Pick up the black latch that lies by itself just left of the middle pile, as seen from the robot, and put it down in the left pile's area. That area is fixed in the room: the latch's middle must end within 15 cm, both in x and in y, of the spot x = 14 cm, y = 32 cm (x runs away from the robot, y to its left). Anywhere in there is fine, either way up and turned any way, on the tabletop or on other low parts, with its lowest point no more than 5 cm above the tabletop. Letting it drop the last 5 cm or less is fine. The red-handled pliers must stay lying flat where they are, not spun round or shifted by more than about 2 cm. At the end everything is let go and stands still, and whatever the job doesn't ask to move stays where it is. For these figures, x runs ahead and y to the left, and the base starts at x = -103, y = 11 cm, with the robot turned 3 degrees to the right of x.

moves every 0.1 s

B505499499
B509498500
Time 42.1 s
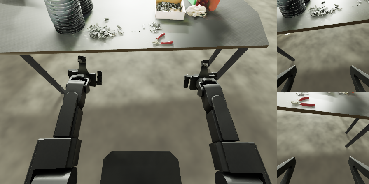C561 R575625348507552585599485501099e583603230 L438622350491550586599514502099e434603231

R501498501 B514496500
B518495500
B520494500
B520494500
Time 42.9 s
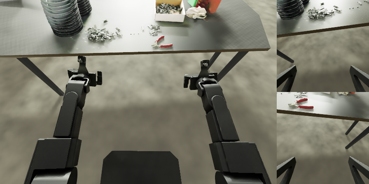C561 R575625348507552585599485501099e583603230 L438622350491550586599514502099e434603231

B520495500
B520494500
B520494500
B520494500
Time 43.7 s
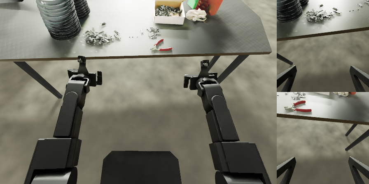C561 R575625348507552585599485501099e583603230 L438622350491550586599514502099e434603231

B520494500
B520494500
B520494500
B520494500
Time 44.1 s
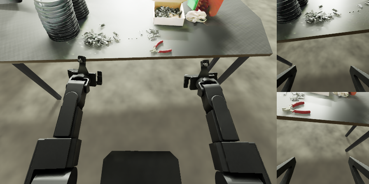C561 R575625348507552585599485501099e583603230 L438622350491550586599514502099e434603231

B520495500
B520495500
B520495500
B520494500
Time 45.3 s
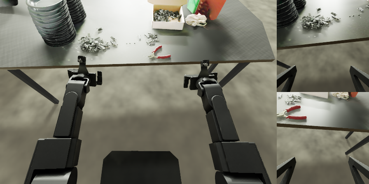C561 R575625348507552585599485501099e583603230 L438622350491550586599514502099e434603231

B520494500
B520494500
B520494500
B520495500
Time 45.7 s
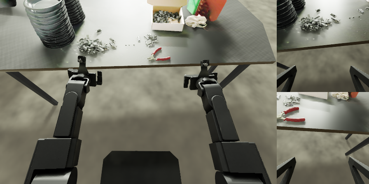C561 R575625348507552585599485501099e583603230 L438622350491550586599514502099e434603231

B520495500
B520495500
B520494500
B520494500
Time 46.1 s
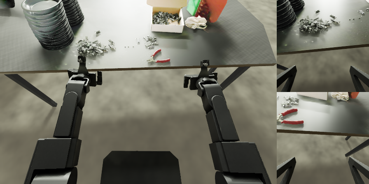C561 R575625348507552585599485501099e583603230 L438622350491550586599514502099e434603231

B519494500
B519494500
B519495500
B520495500
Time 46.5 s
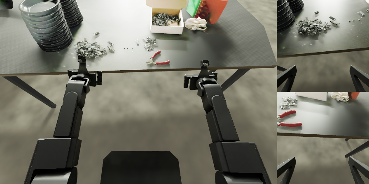C561 R575625348507552585599485501099e583603230 L438622350491550586599514502099e434603231

B520495500
B520494500
B520494500
B520494500
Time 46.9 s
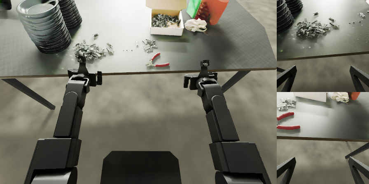C561 R575625348507552585599485501099e583603230 L438622350491550586599514502099e434603231

B520494500
B520495500
B520495500
B520495500
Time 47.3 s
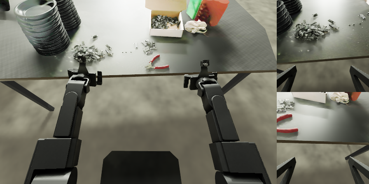C561 R575625348507552585599485501099e583603230 L438622350491550586599514502099e434603231

B520494500
B520494500
B520494500
B519494500
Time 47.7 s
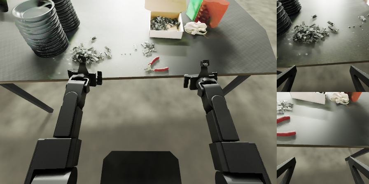C561 R575625348507552585599485501099e583603230 L438622350491550586599514502099e434603231

B519495500
B519495500
B520495500
B520494500
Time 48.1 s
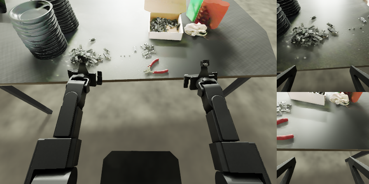C561 R575625348507552585599485501099e583603230 L438622350491550586599514502099e434603231

B520494500
B520494499
B520494500
B520495500
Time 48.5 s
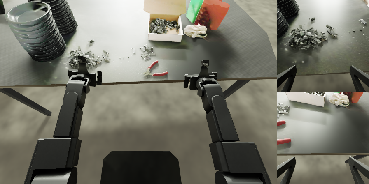C561 R575625348507552585599485501099e583603230 L438622350491550586599514502099e434603231

B520495500
B520495500
B520494500
B520494500
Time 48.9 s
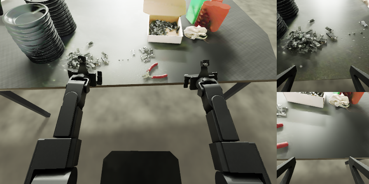C561 R575625348507552585599485501099e583603230 L438622350491550586599514502099e434603231

B520494500
B519494500
B519494500
B519495500
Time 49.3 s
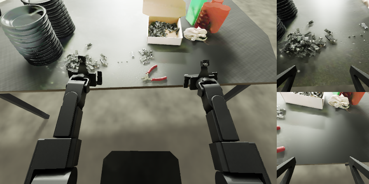C561 R575625348507552585599485501099e583603230 L438622350491550586599514502099e434603231

B520495500
B520495500
B520494500
B520494500
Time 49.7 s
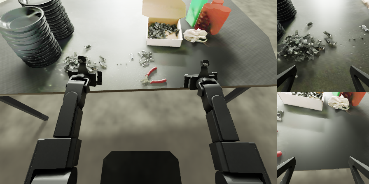C561 R575625348507552585599485501099e583603230 L438622350491550586599514502099e434603231

B520494500
B520494500
B520495500
B520495500
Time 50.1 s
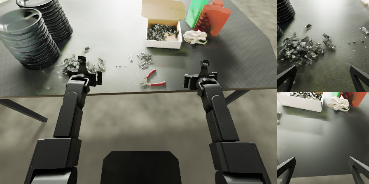C561 R575625348507552585599485501099e583603230 L438622350491550586599514502099e434603231

B520495500
B520494500
B520494500
B519494500
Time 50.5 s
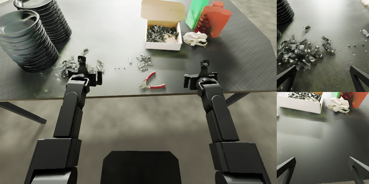C561 R575625348507552585599485501099e583603230 L438622350491550586599514502099e434603231

B519494500
B519495500
B520495500
B520495500
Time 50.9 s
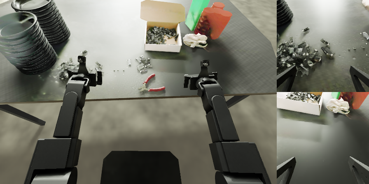C561 R575625348507552585599485501099e583603230 L438622350491550586599514502099e434603231

B520494500
B520494500
B520494500
B520494500
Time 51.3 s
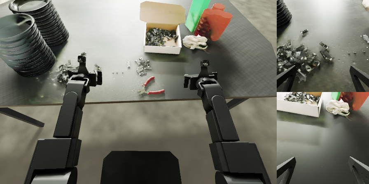C561 R575625348507552585599485501099e583603230 L438622350491550586599514502099e434603231

B520495500
B520495500
B520495500
B520494500
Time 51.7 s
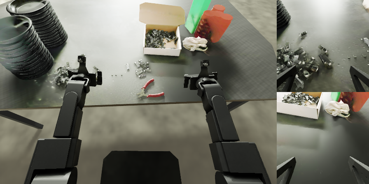C561 R575625348507552585599485501099e583603230 L438622350491550586599514502099e434603231

B519494500
B519494500
B519494500
B520495500
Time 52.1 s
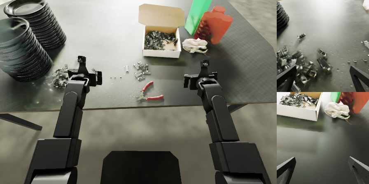C561 R575625348507552585599485501099e583603230 L438622350491550586599514502099e434603231

B520495500
B520495500
B520494500
B520494500
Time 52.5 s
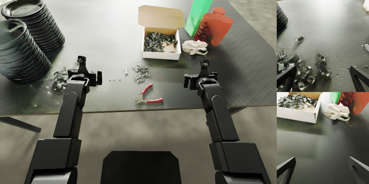C561 R575625348507552585599485501099e583603230 L438622350491550586599514502099e434603231

B520494500
B520494499
B520495500
B520495500
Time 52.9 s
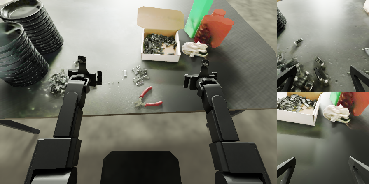C561 R575625348507552585599485501099e583603230 L438622350491550586599514502099e434603231

B520495500
B520494500
B519494500
B519494500
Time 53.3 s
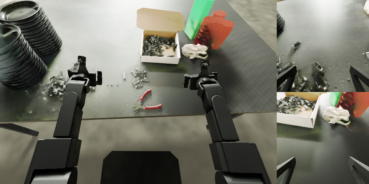C561 R575625348507552585599485501099e583603230 L438622350491550586599514502099e434603231

B519494500
B520495500
B520495500
B520495500
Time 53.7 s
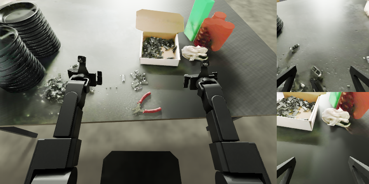C561 R575625348507552585599485501099e583603230 L438622350491550586599514502099e434603231

B520494500
B520494500
B520494500
B515496500
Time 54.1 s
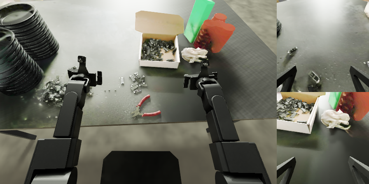C561 R575625348507552585599485501099e583603230 L438622350491550586599514502099e433603231

B510497500
B505498500
hold
hold
hold
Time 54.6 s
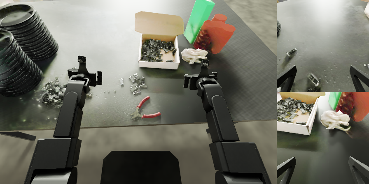C561 R575625348507552585599485501099e583603230 L438622350491550586599514502099e434603232

L511501501495499499460
L521502503489498497460
L536499509487498496463
L543495513486498495483
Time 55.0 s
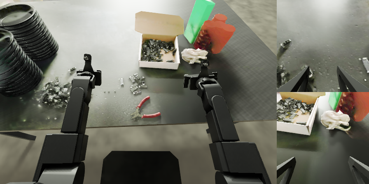C561 R575625348507552585599485501099e583603230 L445625349489566574599511504049e439604236

L530495511493499496500
L527502509492499497500
L528511504484497497500
L527504508491499497500
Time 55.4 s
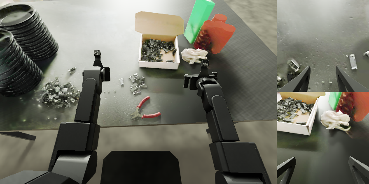C561 R575625348507552585599485501099e583603230 L455627351491578562600507507047e447603245

L531502511492500497500
L528514504484497497500e512492528
L524509507490499497500e506492524
L526508509492501497500
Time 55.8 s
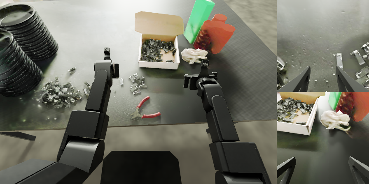C561 R575625348507552585599485501099e583603230 L464631353492587549599504509047e452601254

L520515503488498497500
L524515505488499497500
L516506505494500498500
L509507503495499499500e496493514
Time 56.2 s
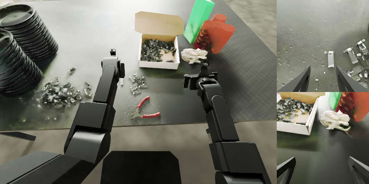C561 R575625348507552585599485501099e583603230 L471635353495593538599501511047e456598259

L507509502494498499500e494493514
L506508504495501501500
L503506504496500500500
L504506502496499499500
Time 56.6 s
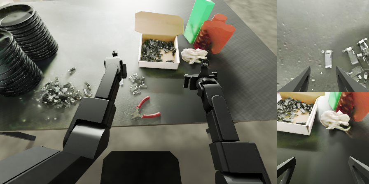C561 R575625348507552585599485501099e583603230 L472639354495595531599502512047e455596263

L505505503496499499500
L509504504496500498500e497492513
L510504503496500498500e496492514
L502502503
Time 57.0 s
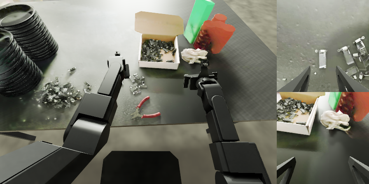C561 R575625348507552585599485501099e583603230 L476641354497597526599500513047e455595267

L496501503
L497499502
L498498503
L498497503
L498497503
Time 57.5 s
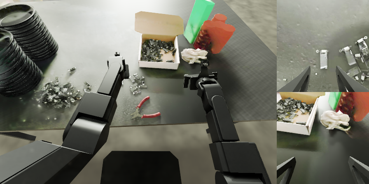C561 R575625348507552585599485501099e583603230 L475642354497597525599500513047e454594267

L498497503
L500498502
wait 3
L500503499
L501506499
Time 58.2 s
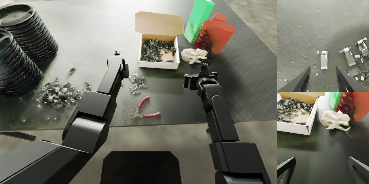C561 R575625348507552585599485501099e583603230 L475642355496597526599500513047e454594268

L501506498
L502507498
L503507498e495498502
L503507497e494498503
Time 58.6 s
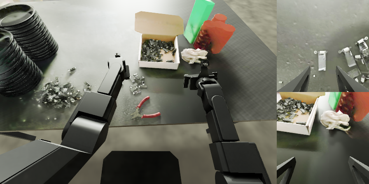C561 R575625348507552585599485501099e583603230 L476644354498597525599499513047e454594268

L498505499
L498505501
L501504500
L501505500
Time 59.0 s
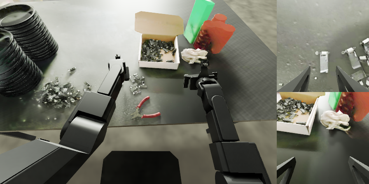C561 R575625348507552585599485501099e583603230 L475646354496597525599501513047e452594268

L502506500
L502505499e496497504
L503505499e495497505
L498505502
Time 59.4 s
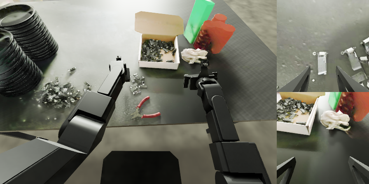C561 R575625348507552585599485501099e583603230 L476648354497597525599500513047e452593269

L498504501
L499505500
L500506500
L500505500
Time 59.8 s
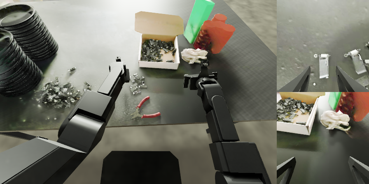C561 R575625348507552585599485501099e583603230 L475650354496597525599501513047e451593270

L501505500
L502505501
L502504500
L503504500e497497505
